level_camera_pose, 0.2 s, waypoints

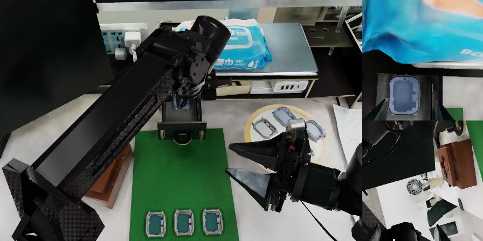R 83 424 235, -91 12 39, 2 97 -25, 48. L 11 495 445, 0 84 54, 100 -1 2, 44. Camera 604, 0 80 60, 100 0 0
R521606309409512539502597475048 L503624361500584554600499502044

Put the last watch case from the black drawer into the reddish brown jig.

R520605308408511538502597477048 L501624361496584554600502504042
